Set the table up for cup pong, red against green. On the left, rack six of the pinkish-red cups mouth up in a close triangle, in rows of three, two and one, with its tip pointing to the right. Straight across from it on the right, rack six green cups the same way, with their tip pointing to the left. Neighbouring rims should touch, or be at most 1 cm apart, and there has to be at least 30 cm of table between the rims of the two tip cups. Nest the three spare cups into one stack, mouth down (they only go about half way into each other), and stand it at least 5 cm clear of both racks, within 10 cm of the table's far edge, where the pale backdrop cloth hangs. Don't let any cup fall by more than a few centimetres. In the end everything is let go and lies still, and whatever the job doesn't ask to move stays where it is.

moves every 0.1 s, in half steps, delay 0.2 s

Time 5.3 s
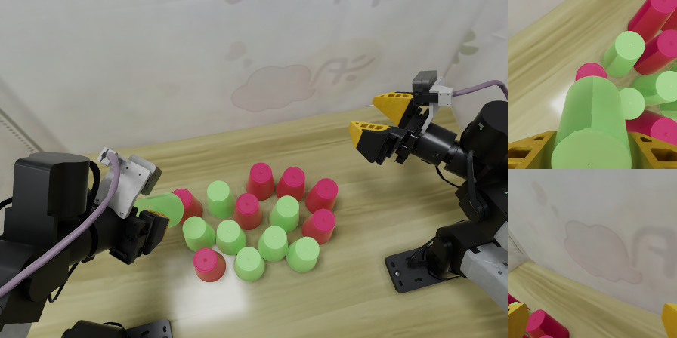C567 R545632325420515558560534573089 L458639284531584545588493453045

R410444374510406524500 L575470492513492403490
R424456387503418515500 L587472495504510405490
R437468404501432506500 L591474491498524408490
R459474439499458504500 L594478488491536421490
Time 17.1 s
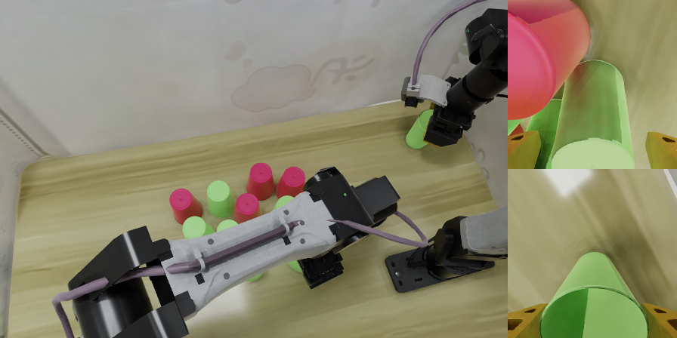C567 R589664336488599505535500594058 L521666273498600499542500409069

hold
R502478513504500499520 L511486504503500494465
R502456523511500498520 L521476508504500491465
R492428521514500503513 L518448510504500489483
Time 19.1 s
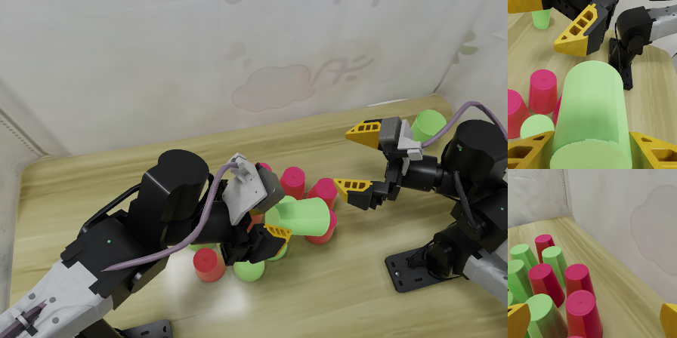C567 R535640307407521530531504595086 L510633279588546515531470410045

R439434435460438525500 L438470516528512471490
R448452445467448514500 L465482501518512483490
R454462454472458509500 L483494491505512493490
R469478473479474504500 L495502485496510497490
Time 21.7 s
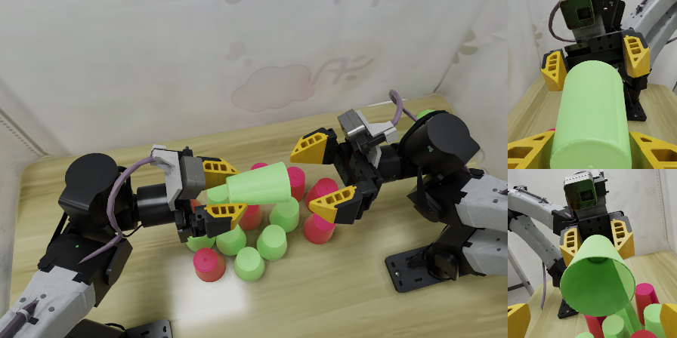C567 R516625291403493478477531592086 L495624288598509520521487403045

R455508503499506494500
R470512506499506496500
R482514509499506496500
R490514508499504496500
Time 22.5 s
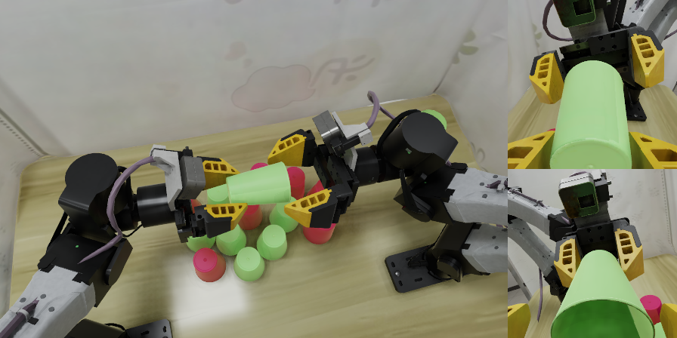C567 R507623289403494478477532592086 L495624288598509520521487403045

R498510502
R498508502
R500506500
R500502500
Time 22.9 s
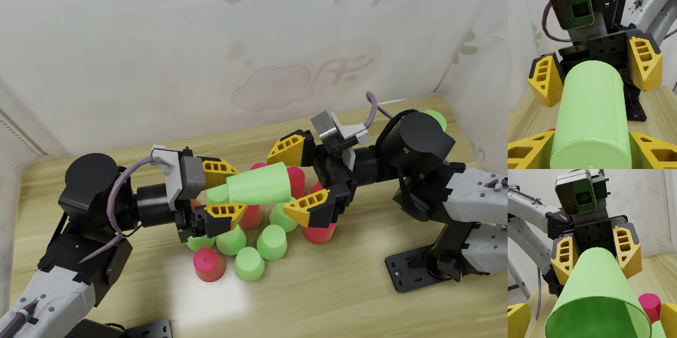C567 R506624289403495478478532592086 L495624288598509520521487403045

hold
hold
hold
hold
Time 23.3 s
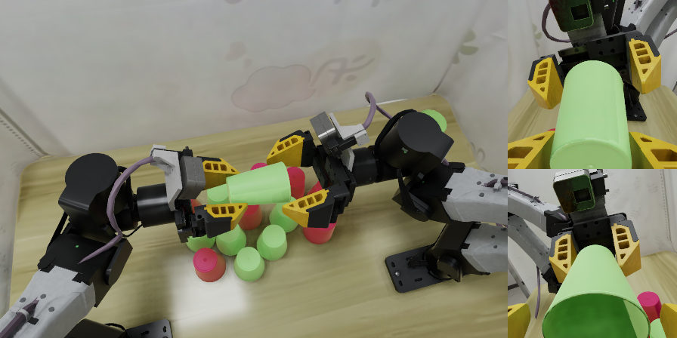C567 R506624289403496478478532592086 L495624288598509520521487403045

R500500500500500500461
R500500500502500500461
R500500500502500500482
R500498498502500500490
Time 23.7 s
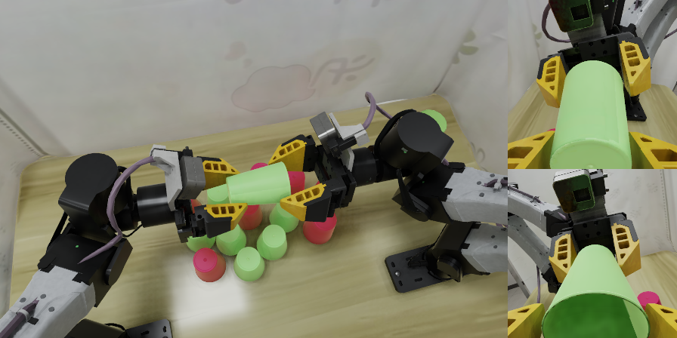C567 R506624289403496478478532592066 L495624288598509520521487403045

R500498498502500500490
R500498498502500500490
hold
hold
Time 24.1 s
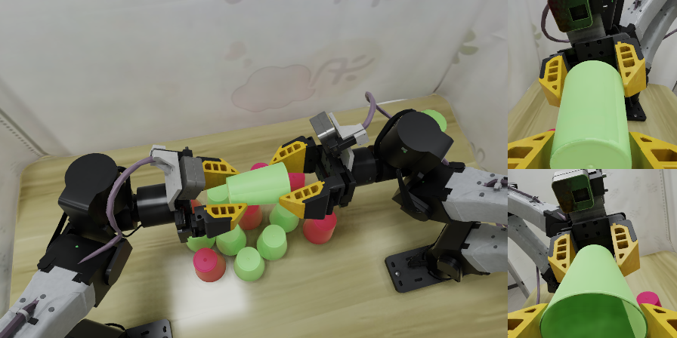C567 R506624290403496478478532592058 L495624288598509520521488403045

R506502509500504498490 L488500500500500500525
R514504521500508498490 L476500497500500502525
R521510549502522490490 L461486492496500501516
R526518574501534482490 L456468485496504501500
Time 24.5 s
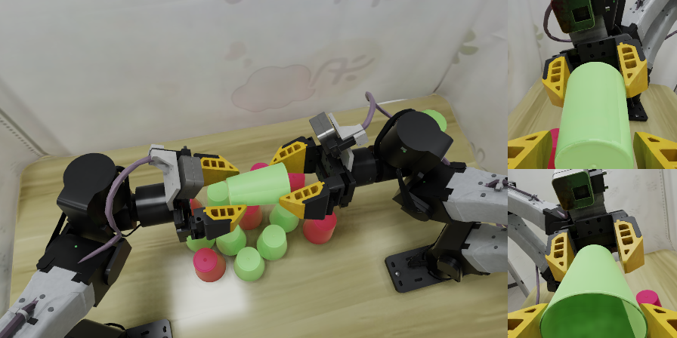C567 R506625290402497479479532592058 L494624288597509522523487403061

R532518598508546471490 L476462479479502504500
R537514615516554462490 L498460477466498506500
R553508616523556454490 L525468478453494513500
R568506613526554448490 L541480488440486523500
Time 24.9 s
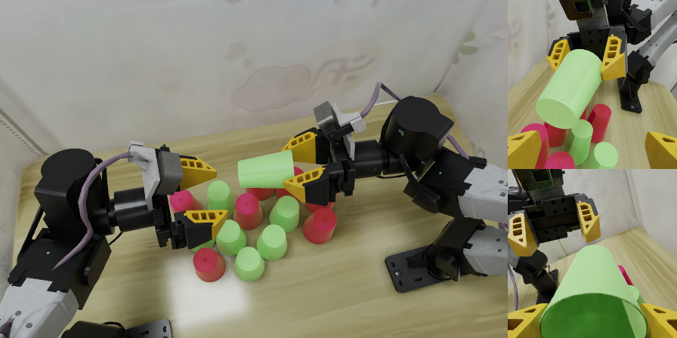C567 R511631300401515495501539592058 L487626287595517524529471409069

R590502601526548440490 L550488495434480534500
R606502592523542433490 L550498506433474542500
R627496578517536426490 L547508511437470551500
R641494568511532423490 L544514513441468560500
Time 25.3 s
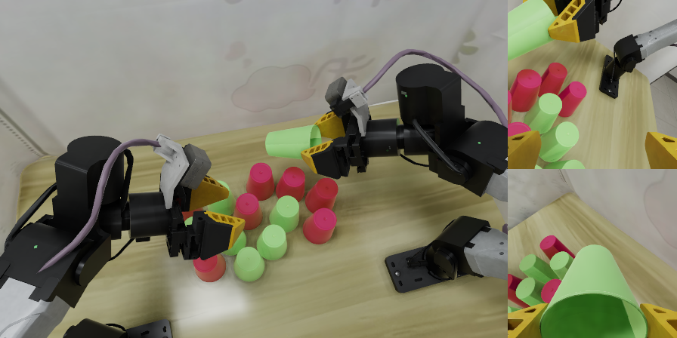C567 R521636312413546517534532589058 L492625281592536518535447423069

R656496555501528423490 L542518512452466568500
R667500543493526423490 L540520514461466572500
R674498528483526429490 L538528516472466578500
R676496518476526434490 L535532517482468582500
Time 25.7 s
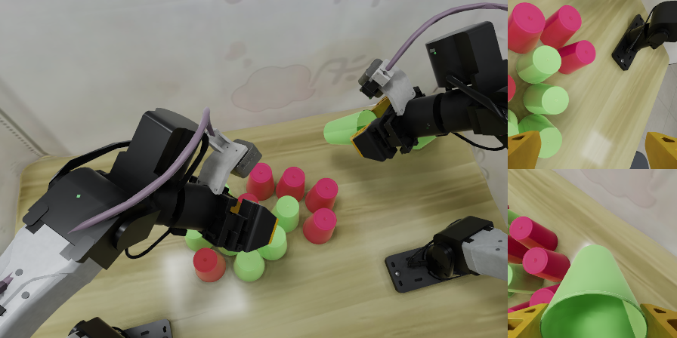C567 R548636319450582527561511578058 L501630279568573504566441453069

R670498507468528445490 L533544521494472582500
R665502500464528454490 L530554522505474578500
R633526489464524466490 L517574518508480563500
R606548480466518477490 L504588513508486551500
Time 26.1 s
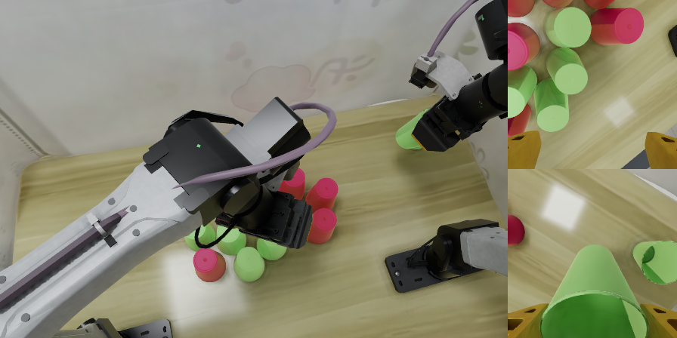C567 R576635319485598515576502565058 L507638278527596496591473468069

R563542490480510486490 L494568509506490530500
R533536496489504492490 L493552503504494519500
R513528496492502498490 L496532499502496511500
R509524498494504501490 L499520496500498508500
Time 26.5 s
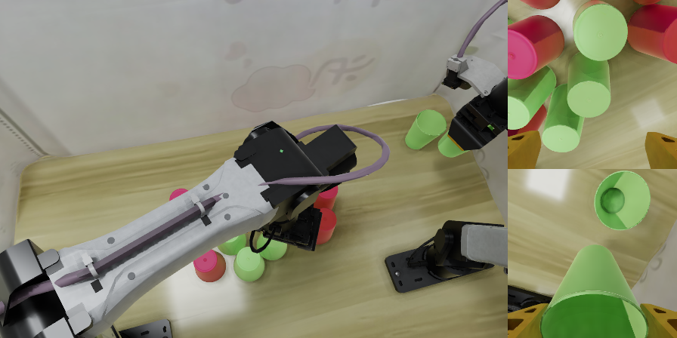C567 R592638318499600503582499558058 L508649279504600499596496473069

R507522495494504501490 L501516494499500506500
R505522495494506501490 L503514494
R505522495493506503490 L503514494
R505522497493506503490 L503514494
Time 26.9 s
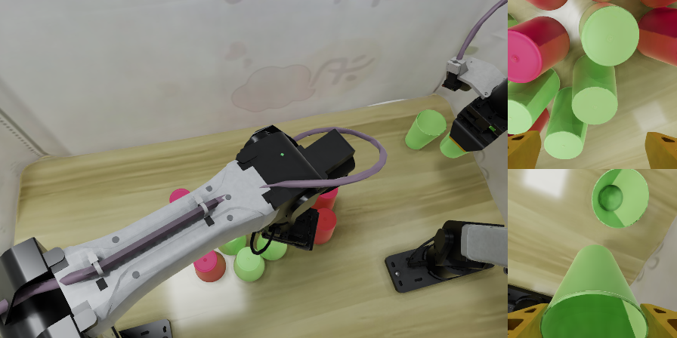C567 R593639318500600503581498559058 L507651280502600500597498474069

R503516496493506503490 L503512494
R500510498 L501508496
R498506500
hold
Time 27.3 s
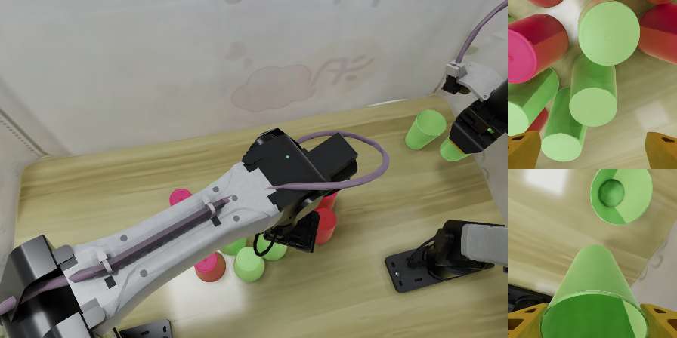C567 R593641318500600501582500558058 L508652279501600499596499474069

hold
hold
hold
hold
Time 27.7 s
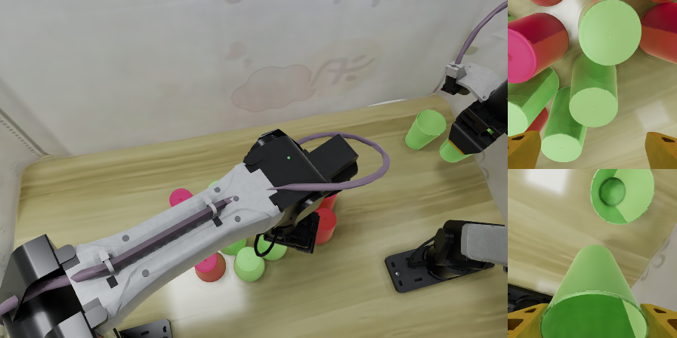C567 R594641318500600500582500557058 L508653279500600499597500474069

hold
hold
hold
R500510502 L502510500
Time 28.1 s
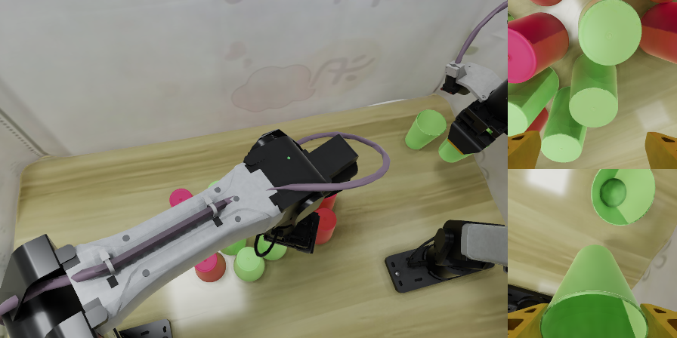C567 R593641318499600500582501557058 L508653279500600499597500474069

R499522504 L502520502
R497548506 L502540500
R497570507 L500556500
R497584506 L496558497
R496588501 L494550497
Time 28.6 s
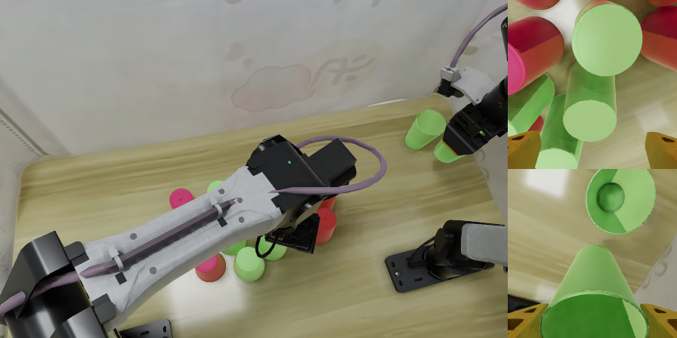C567 R593647319499600501583500556058 L509657279501600500596499474069

R496570499 L496528497
R496550497 L498512498
R496526497
R496512497
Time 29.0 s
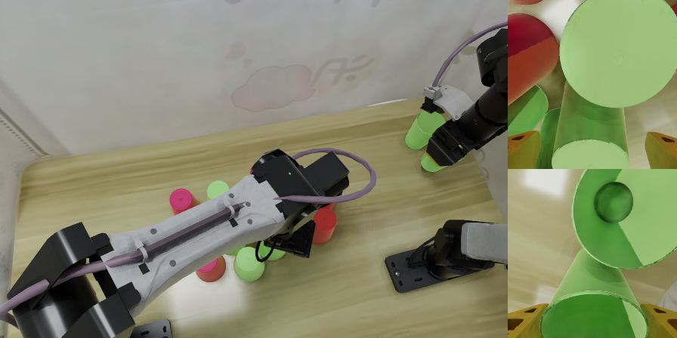C567 R593660320499600501583501556058 L508665279500600499596500474069

R498504500
hold
hold
hold
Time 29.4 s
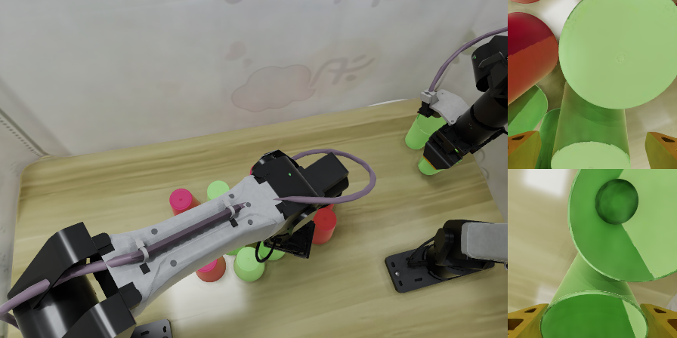C567 R593664320499600500583501556058 L508666279500600499596500474069

hold
R498480510506498499520 L509488506503500496466
R500460522511498498520 L518476512505500493466
R492430519514498501513 L518450512508500491483
R484404517517498505500 L518424514508500489490
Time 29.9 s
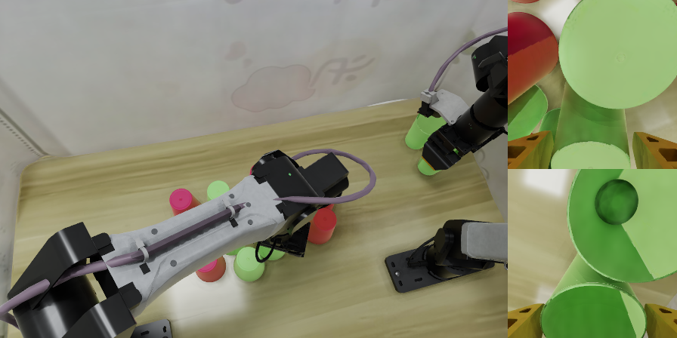C567 R593664320499600500583501556070 L508666279500600499597500474049

R458414494528498514500 L512384511507498487490
R436432475539500522500 L508356510505498483490
R404458459552496539500 L502360500505496466490
R386484449557494552500 L496380491505494452490
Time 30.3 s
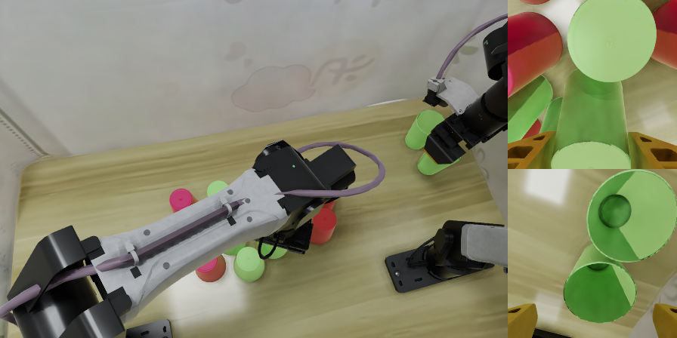C567 R590653321496600509582499557077 L508657279499600498596501474045

R373492449557484564500 L487406483505494434490
R368490446553478572500 L484432478503496421490
R370484444544466576511 L480448476507500414490
R373478441536460578511 L481452474509504410490
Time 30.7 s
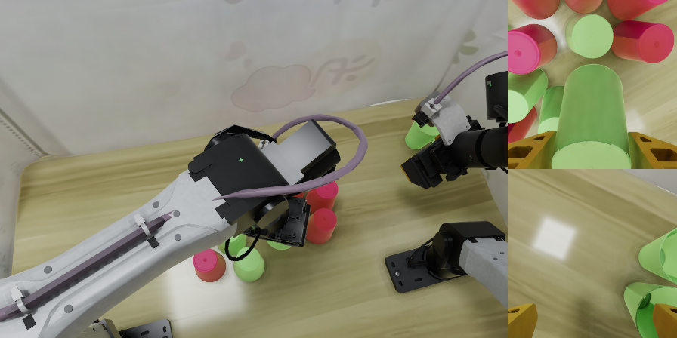C567 R573651314471586541578497562077 L508641279524597506595477477045

R377470441528450577505 L480452478515510411490
R380464438522442574500 L481450482521516412490
R388460435513436568500 L480450490530522418490
R395458431507432560500 L477452493539526424490
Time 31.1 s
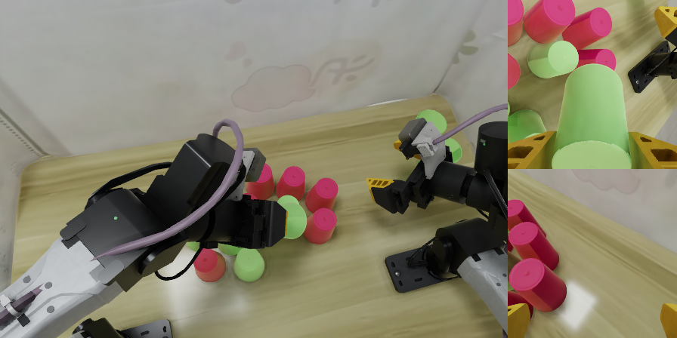C567 R553647308431552551561503579087 L504635280567572520574438475045

R409456431502432551500 L476454497548530434490
R422458432500434543500 L474456497550532443490
R432446442499436535500 L475466493547532458490
R437432447500438531500 L474476489540532471490
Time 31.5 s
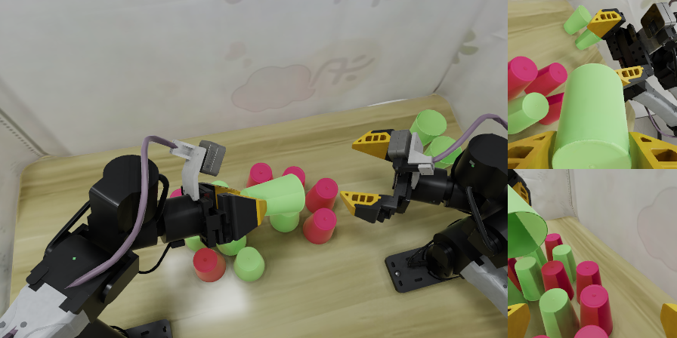C567 R535637300405517526527503596087 L500627286590530531542424451045

R440440454498444522500 L485490485525526485490
R441452458495448515500 L493498484514522492490
R451464468494460509500 L497498483509516498490
R460472476495470505500 L496496489504510499490
